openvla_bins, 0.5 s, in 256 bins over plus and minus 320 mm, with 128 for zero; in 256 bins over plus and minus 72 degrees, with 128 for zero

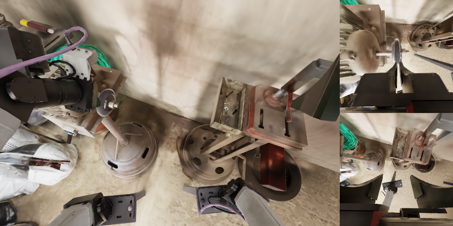R 279 -15 243, 5 -29 96, 99 13 -2, 87. L -231 -35 424, 15 -19 97, 96 26 -10, 6. Camera 1552, 4 -47 -88

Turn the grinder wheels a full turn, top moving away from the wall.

128 128 128 128 128 128 255 126 143 139 136 131 127 16
